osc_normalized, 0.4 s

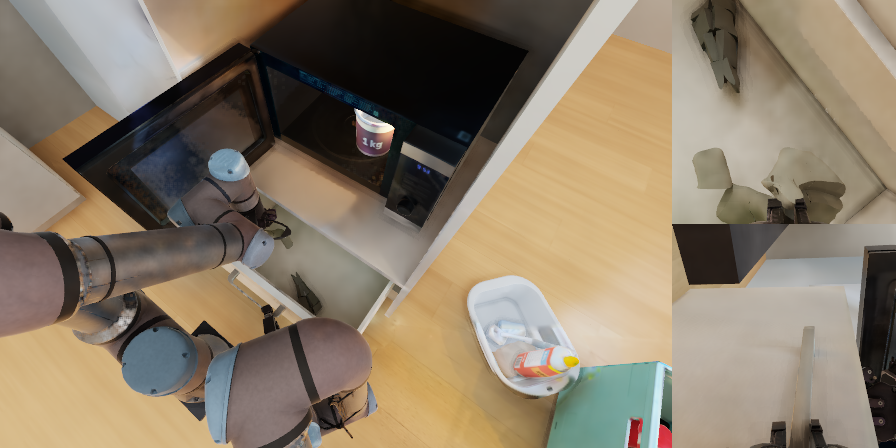R 197 257 260, 53 84 -15, 8 12 99, 16. L 357 436 269, 1 0 -100, -76 65 0, 9. Camera 152 7 1094, 38 28 -88, 59 -81 0

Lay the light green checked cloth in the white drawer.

[0.000, 0.000, 0.000, 0.000, 0.000, 0.000, 1.00, -0.005, -0.056, -0.373, 0.001, 0.004, 0.000, 0.99]
